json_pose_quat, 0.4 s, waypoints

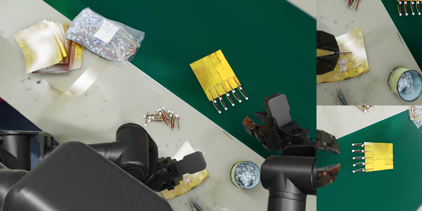R 469 -149 108, 24 44 -87, 88 -48 0, 23. L 221 -62 39, 28 -18 -94, -55 -83 -1, 5. Camera 155 -38 1164, 17 12 -98, 60 -80 0
{"right": {"position": [0.469, -0.149, 0.108], "rotation": [0.132, -0.830, -0.494, -0.222], "gripper": 0.023}, "left": {"position": [0.221, -0.062, 0.039], "rotation": [0.045, 0.943, -0.286, 0.164], "gripper": 0.005}}

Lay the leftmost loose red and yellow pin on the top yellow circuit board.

{"right": {"rotation": [0.133, -0.830, -0.494, -0.221], "gripper": 0.024}, "left": {"position": [0.218, -0.072, 0.021], "rotation": [0.048, 0.941, -0.289, 0.167], "gripper": 0.001}}
